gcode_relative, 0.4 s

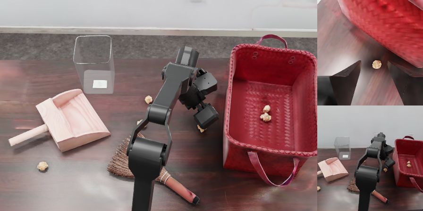R 327 -305 96, 5 -48 -88, -99 -16 3, 51. Camera -287 37 1074, 55 -18 -81, -31 -95 0

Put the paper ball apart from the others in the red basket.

G91 G1 X-13.1 Y18.2 Z-30.3 A1.2 B2.8 C0.2 S51.4
